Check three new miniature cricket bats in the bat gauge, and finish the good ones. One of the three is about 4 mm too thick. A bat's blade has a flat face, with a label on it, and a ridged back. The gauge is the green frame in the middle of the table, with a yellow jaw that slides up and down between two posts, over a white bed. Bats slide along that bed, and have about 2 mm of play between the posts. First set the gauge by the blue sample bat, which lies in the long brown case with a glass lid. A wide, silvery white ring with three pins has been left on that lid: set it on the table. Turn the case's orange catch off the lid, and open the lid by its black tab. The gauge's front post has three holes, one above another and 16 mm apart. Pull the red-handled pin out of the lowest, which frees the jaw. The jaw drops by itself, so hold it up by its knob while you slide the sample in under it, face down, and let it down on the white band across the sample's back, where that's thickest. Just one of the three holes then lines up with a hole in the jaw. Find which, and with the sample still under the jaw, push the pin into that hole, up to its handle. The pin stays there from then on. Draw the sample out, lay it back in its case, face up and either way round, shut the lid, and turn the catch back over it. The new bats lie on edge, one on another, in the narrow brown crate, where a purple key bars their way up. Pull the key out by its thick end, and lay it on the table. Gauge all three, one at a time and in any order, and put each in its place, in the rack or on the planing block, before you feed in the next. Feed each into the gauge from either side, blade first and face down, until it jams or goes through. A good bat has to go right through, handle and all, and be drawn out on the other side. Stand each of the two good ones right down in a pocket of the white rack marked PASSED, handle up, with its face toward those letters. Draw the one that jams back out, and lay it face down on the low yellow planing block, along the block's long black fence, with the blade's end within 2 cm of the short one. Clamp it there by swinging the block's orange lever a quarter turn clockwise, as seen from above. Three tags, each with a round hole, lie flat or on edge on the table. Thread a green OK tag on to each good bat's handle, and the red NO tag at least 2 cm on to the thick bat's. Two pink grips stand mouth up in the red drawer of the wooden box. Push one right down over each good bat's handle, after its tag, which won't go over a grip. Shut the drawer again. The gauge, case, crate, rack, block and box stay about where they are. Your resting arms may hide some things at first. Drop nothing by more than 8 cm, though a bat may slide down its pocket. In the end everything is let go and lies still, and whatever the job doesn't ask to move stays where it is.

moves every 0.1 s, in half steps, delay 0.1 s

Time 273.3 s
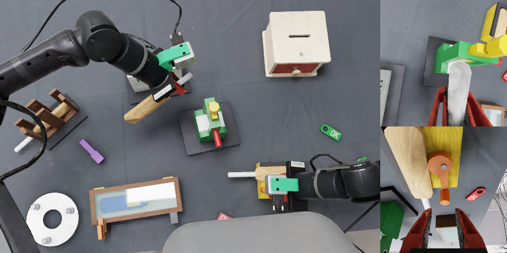C577 R549704259450587500498499400034 L497673311555583491528471408012

hold
L496498502
L496500502
L496498502
L498498502
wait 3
R498498502498500502500
R489498507492502503500
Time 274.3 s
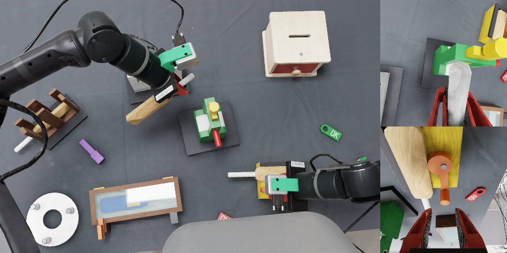C577 R549704259450587500498499400034 L497672311556583491528471408012

R478496518485506507500
R465490533479508510500
R452478544473512514500
R440464561470518519500
R431448574470522523500
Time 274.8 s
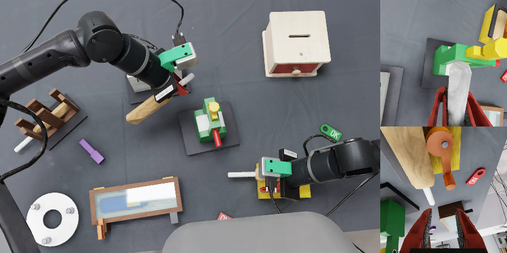C577 R542700264442581488490479403034 L497672311556583491528471408012

R428432588469526527500
R424418601471530531500
R427408612475532532500
R435402617477532532500
R446404611481530530500
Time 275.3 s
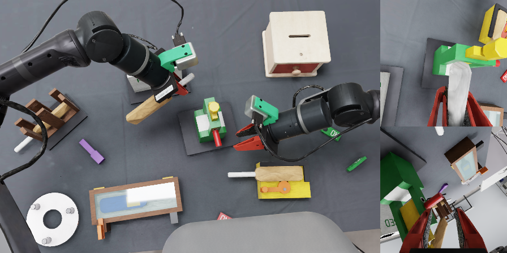C577 R525681287420559486477449418034 L497672311556583491528471408012

R457414598485528527500
R469432577490522521500
R482458547495512514500
R490484519497504506500
R495496506
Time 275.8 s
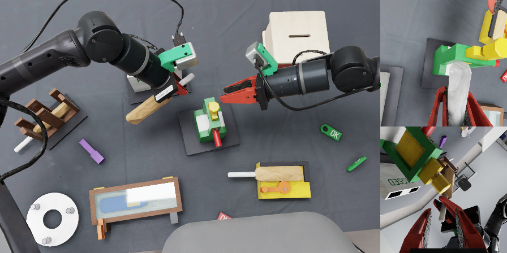C577 R518665306409542497473436428034 L497672311556583491528471408012

R496498502
hold
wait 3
R471496513491504509500
R422494541475514528500
R407500548471518531500
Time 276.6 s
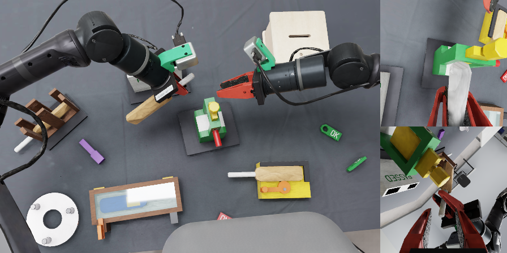C577 R514662310407536498474431432034 L497672311556583491528471408012

R442514519481508514500
R480510498494500503500
R498506498
R500504498
hold
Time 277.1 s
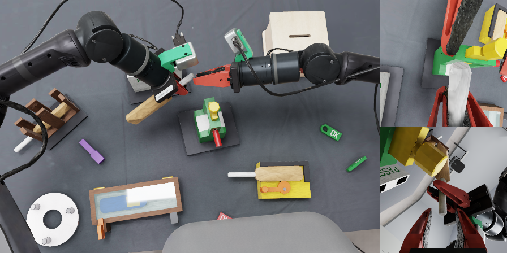C577 R503663314404526500479422441034 L497672311556583491528471408012

hold
R496504500
R492504503
R489504505
R486506501
R486506499
R486506499
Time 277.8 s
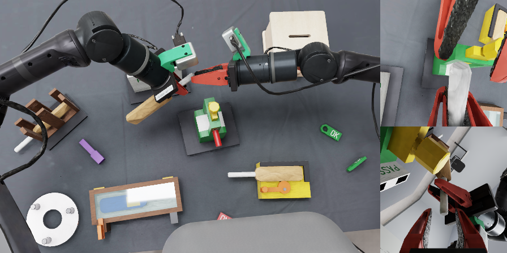C577 R502663314404526500479423440034 L497672311556583491528471408012

R488506499
R490506499
R492506497
R492506499
R492506499
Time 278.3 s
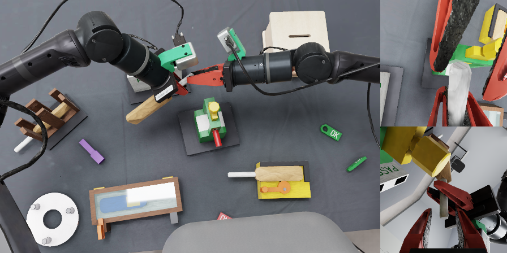C577 R500664314404526500479423440034 L497672311556583491528471408012

R492504499
R492504499
R494506499
R496506500
R496506500
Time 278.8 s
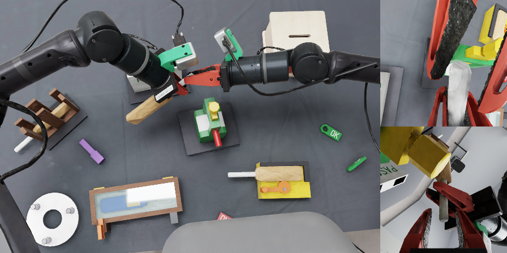C577 R499664314404526500479422441034 L497672311556583491528471408012

R494504499
R492504499
R492504499
R494504497
R496506498
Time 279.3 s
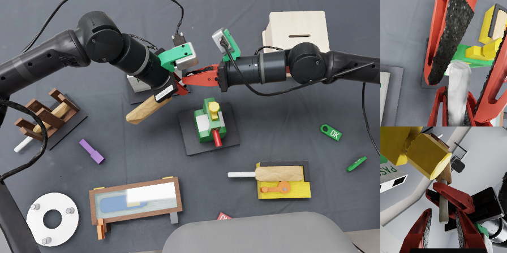C577 R497664315404526500479423440034 L497672311556583491528471408012

R494506499
R494506499
R496504500
R498504498
R498504498500500500466
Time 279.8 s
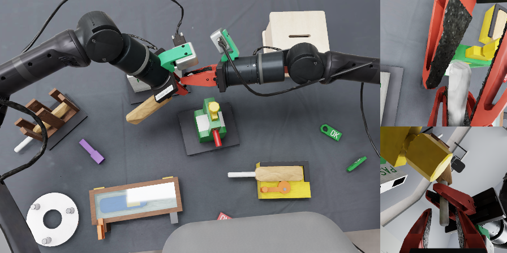C577 R497665315404526500479423441034 L497672311556583491528471408012

R498504498500500500466
R498502498500500500480
R500502498500500498489
R500502498500500498489
R500502500500498500489
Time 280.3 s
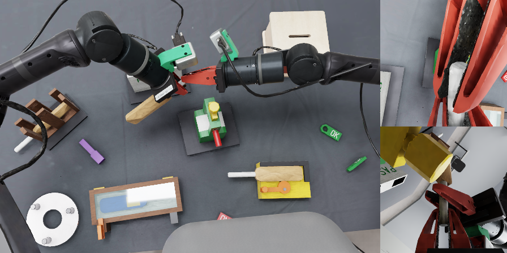C577 R496665315404526501478423440012 L497672311555583491528471408012

hold
hold
hold
hold
L500500500500502498516
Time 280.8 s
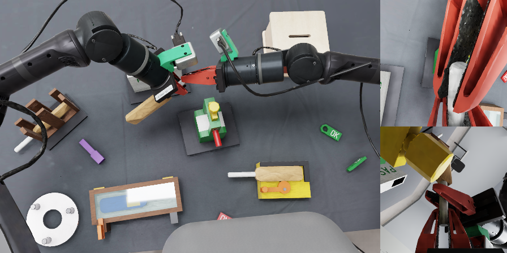C577 R496665315403526500479423440012 L497672311555583491528471409012

L500500500500502498516
L500502500500500500513
R500494500 L498504502
R500494502
R500496502
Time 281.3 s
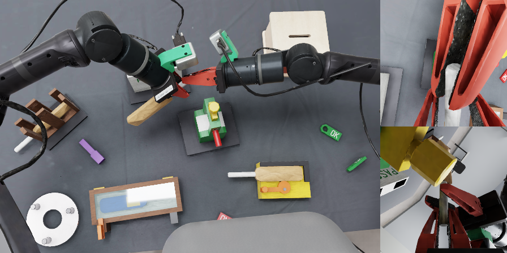C577 R497666314404527499478422441012 L497672311556582490527471408027

hold
hold
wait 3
L488486501
L469462505500498502500
L463450509
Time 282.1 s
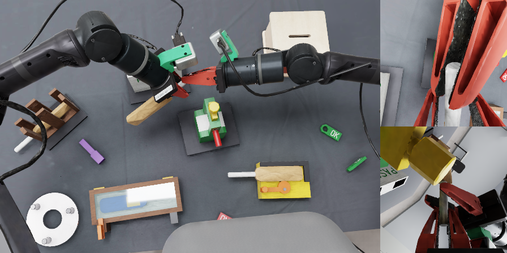C577 R497665314404527500479422441012 L496671310556582490527471408027

L473464512
L487486507
L496496502
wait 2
R513504509492504497490
R549514535471514491490
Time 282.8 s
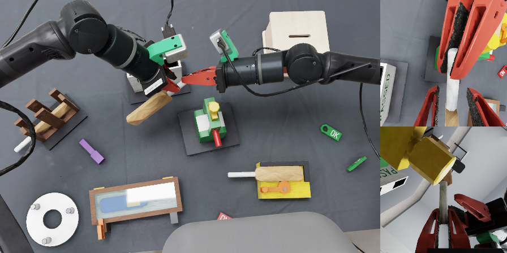C577 R497665314404527500479422441012 L493666312555583491528472408027

R599524563445526485490
R648526590425538483490
R676510593417544488490
R683490579416546498490
R671476562423542505490
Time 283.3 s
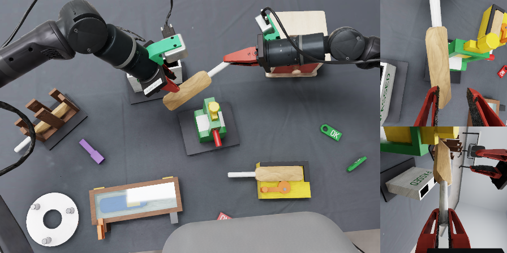C577 R524670329407537504463407502012 L492666312555583491528471408027

R641472543441534509490
R592476525465520507490
R541486508486508503490
R508492499
R498494498
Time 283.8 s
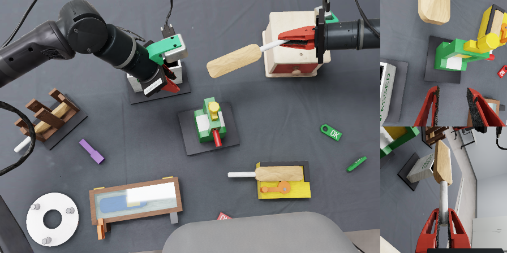C577 R549666338407536511472414543012 L492666312555583491528471408027

R498496498
R498496498
R498496498
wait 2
R522532482496504502490
R574598439488514503490
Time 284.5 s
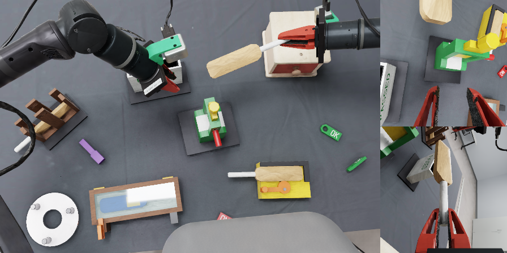C577 R549666337407535510472414543012 L492666312555583491528471408027

R622652399480526502490
R625644403478528496490
R573570449486516495490
R523514488498506500490
hold
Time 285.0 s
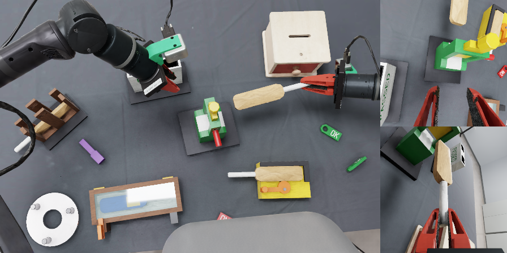C577 R567689321409537519479420556012 L492666312555583491528471408027

hold
R502504500
R500504500
hold
hold
hold
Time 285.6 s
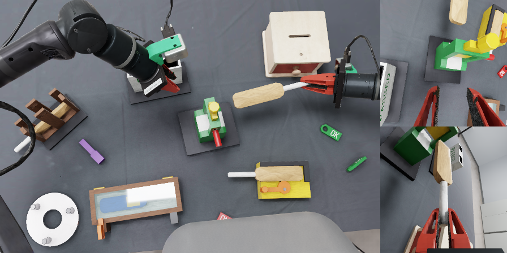C577 R567688321409536519480419555012 L492666312555583491528471408027

hold
R499528488488502501490
R500578462467508505490
R498596452459510504490
R499564468476504502490
R501520490494500501490
hold
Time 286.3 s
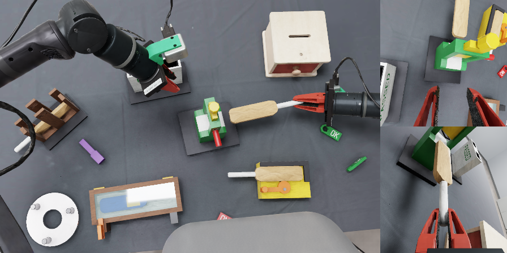C577 R566702313408537516484431570012 L492666312555583491528471408027

hold
hold
hold
hold
hold
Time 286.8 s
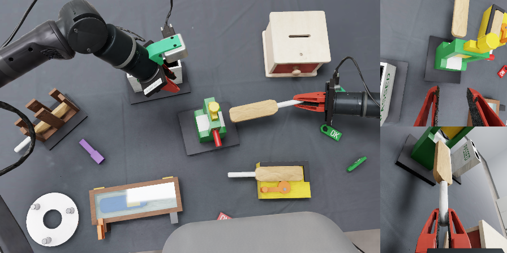C577 R566702314408537516484431570012 L492666312555583491528471408027

L502508500500500496500
L504530498505500490500
L504560496511500485500
L503594484514502479500
L502610474517502473500
L502616462519500472500
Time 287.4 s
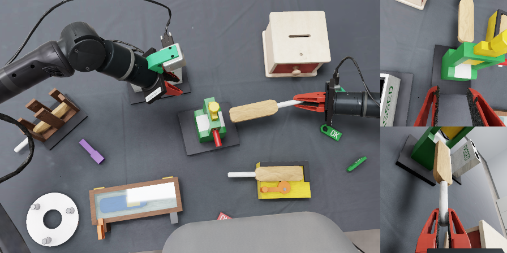C577 R566702314408537516484431570012 L494675312565576500523480405027

L501612450521498472500
L500600438521498472500
L498582434519498474500
L494566437516496479500
L495548447511496485500
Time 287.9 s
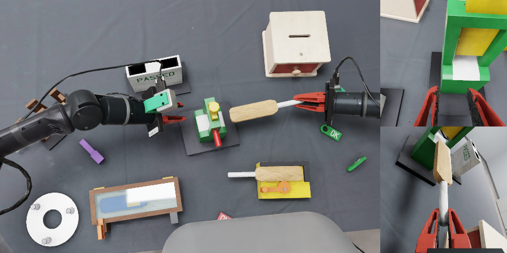C577 R566702314408537516484431570012 L496696303581557515520497402027

L498530462507498491500
L498516478
L501508490
L503504494
L503502494
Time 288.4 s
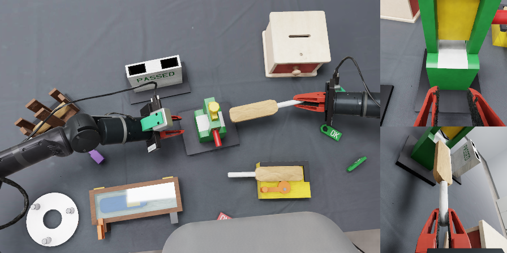C577 R566702314408537516484431570012 L495701297584552518521500402027

L503502494
L502502496
L502502496
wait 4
R492498499
R486498497
R484498499
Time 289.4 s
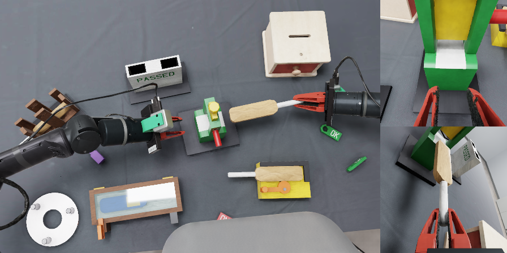C577 R566702314408537516484431570012 L495701297584551518521500402027

R484496497
R486496499
R488496499
R488496501
R488496499
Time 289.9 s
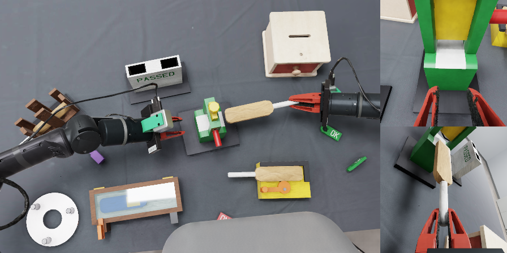C577 R563702313408537516484431571012 L495701297584551518521500402027

R492496499
R494496501
R494498501
R492500501
R492500499
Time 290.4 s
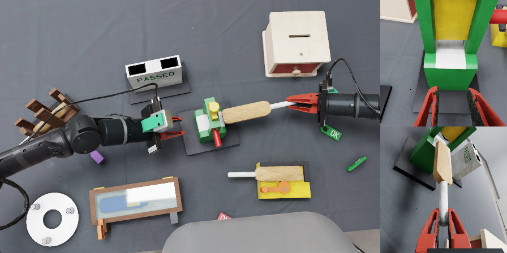C577 R562702313408537516484431570012 L495701297584551518521500402027

R494500499
R494502497
R496502500
R494500499
R494500499
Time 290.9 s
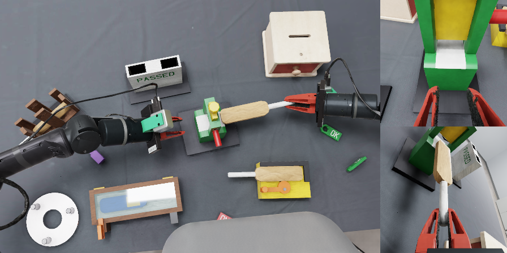C577 R561702313408537516484430570012 L495701297584551518521500402027

R494502497
R494502497
R494502497
R494502499
R494502497
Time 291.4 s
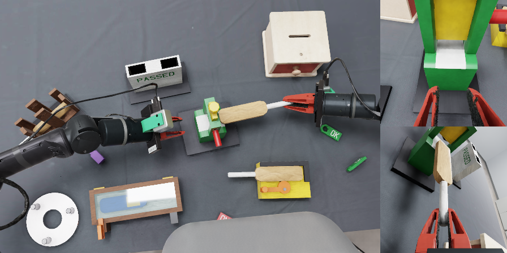C577 R560701313408537516484430570012 L495701297584551518521500402027

R494502497
R496502498
hold
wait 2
R496502498498504496490
R495504493499506494490
